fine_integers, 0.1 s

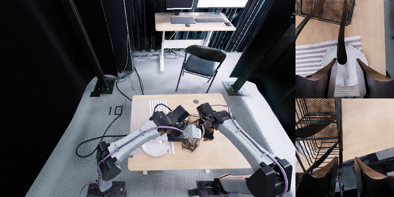R 241 -245 139, 18 -11 -98, -36 -93 4, 30. L 223 -85 209, 3 -55 -83, -98 15 -13, 34. Camera -42 60 878, 62 1 -78, 0 -100 -2
24129,-24458,13863,30019,-5595,2991,3039,22319,-8514,20925,17265,-21004,6536,3398

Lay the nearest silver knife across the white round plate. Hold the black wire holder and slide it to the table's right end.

25617,-24383,12870,30213,-5546,3634,2984,23092,-9536,20576,17650,-21014,6791,3400
